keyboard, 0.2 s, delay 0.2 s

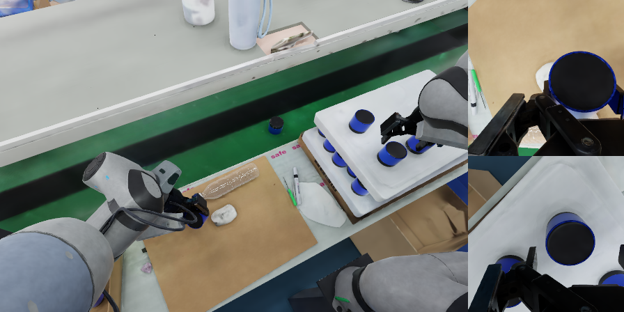R 455 581 370, -2 100 1, -97 -2 24, 88. L -109 739 223, 49 87 -3, -87 49 -11, 59. Camera 852, 0 87 50, 100 0 0

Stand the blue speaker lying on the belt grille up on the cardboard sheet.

L> a6 f13 s13 k5 q2 x40
